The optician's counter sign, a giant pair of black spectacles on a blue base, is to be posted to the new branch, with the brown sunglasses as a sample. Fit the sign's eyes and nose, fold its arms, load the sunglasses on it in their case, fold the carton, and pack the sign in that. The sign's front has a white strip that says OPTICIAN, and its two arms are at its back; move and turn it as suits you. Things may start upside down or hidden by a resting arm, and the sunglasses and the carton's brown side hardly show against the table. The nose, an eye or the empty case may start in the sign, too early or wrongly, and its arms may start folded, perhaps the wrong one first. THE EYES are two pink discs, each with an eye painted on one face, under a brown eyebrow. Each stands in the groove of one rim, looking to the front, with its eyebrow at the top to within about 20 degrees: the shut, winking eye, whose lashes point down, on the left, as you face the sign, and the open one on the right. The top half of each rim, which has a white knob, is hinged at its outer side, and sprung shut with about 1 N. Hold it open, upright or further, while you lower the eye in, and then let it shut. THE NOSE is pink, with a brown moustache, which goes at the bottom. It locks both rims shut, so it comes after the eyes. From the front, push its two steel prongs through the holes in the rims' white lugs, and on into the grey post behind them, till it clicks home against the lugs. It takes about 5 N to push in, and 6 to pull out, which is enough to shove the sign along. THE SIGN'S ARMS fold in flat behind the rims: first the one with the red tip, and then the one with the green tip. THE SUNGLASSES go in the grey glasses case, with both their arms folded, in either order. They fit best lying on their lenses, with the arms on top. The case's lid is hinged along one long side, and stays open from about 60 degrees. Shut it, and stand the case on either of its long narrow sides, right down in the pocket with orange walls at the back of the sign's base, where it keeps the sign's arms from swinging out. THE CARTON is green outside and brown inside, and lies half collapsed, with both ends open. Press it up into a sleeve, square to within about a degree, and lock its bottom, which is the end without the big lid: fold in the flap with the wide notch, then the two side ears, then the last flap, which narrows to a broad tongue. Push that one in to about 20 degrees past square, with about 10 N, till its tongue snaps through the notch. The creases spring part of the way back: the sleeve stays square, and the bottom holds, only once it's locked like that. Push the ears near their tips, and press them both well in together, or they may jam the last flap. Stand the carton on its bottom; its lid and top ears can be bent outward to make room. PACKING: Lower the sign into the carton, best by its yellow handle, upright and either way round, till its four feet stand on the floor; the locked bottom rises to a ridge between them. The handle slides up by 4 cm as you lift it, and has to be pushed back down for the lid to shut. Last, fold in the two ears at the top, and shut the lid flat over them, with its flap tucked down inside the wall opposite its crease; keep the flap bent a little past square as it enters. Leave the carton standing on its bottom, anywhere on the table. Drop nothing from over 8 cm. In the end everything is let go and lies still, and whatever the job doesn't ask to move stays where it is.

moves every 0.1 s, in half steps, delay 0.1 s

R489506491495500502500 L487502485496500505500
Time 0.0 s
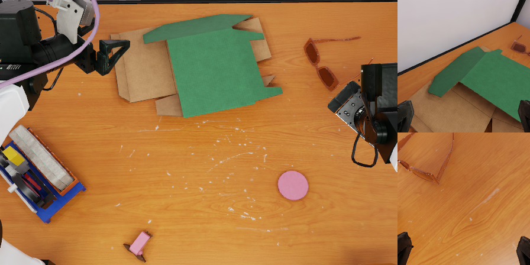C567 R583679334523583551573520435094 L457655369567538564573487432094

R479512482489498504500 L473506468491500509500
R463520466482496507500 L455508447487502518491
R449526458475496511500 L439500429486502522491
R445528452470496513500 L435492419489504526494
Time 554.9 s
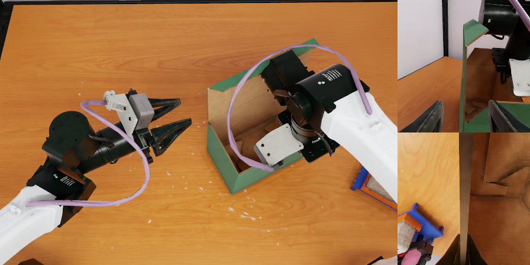C567 R553676317521597514454497589003 L494647321590503544544494411040

R501504498 L544480528503494493487
R501504498 L529478524503494493492
R501504498 L522476519506494492494
R503504499 L520474515506494492500
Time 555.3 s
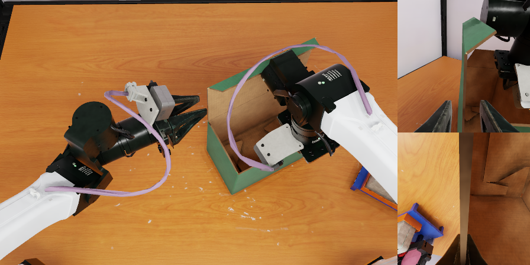C567 R553676317521597514454497589003 L502648324590504544544493410026

R501504498 L521476516506494492500
R500504500 L520480513503496493500
R500504500 L517480512503496493500
R500504500 L515478511503496493500
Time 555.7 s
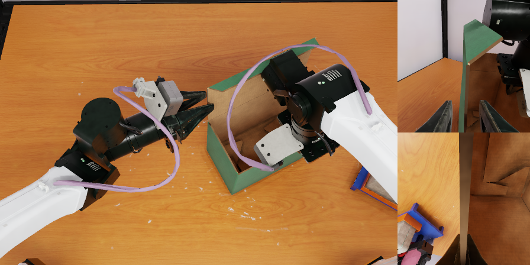C567 R553676317521597514454497589003 L505648326589504545545493411025

R501504498 L517478510503496493500
L516478509503496493500
R501504498 L510480507505496493500
R501504498 L504482506505496493500
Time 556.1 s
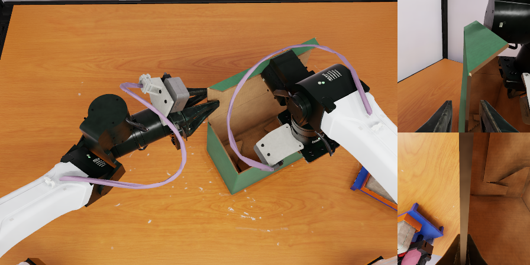C567 R553676317521597514454497589003 L507647328589503545545493411025

R503504499 L501482503505496493500
R501504498 L501480503505496493500
R501504498 L501480503505496493500
R501504498 L502482501503498493500
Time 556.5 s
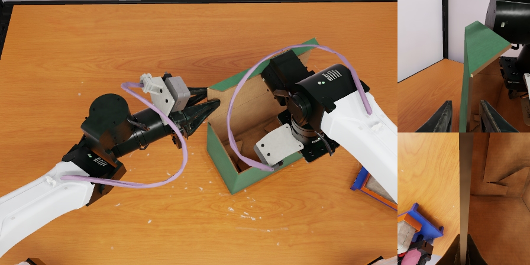C567 R553676317521597514454497589003 L508647328589503545545493411025

R501504498 L502482501505498493500
R500504500 L502482501505498493500
R501504498 L502482501503498493500
R501504498 L502482501502498495500
R501504498 L502482501502498495500
R503504499 L502482501502498495500
R501504498 L502484501502498495500
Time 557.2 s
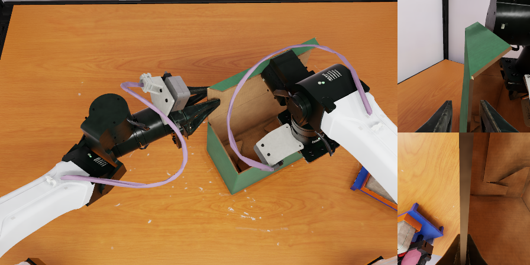C567 R553676317521597514454497589003 L508647328589503545545493411025

R501504498 L502486501502498495500
R501504498 L502486501502498495500
R501504498 L502486501504498495500
R501504498 L502486501504498495500
R501504498 L502486501504498495500
R501504498 L502486501504498495500
R501504498 L502486501504498495500
R501504498 L500488500
R501504498 L500492500
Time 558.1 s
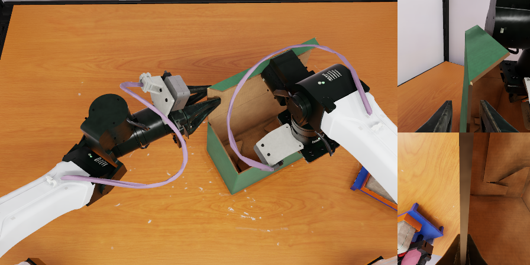C567 R553676317521597514454497589003 L508646328589502546546494411025

R501504498 L500496500
R501504498
R501504498
R501504498 L500502500498500499492
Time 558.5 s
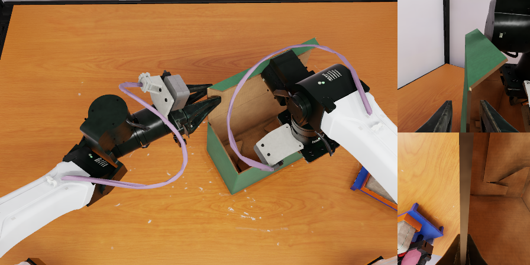C567 R553676317521597514454497589003 L508645328589500546546494411025

R503504499 L500502500498500499492
R501504498 L500502500498500499486
R501504498 L500502500497500501488
R501504498 L500504500499500502490
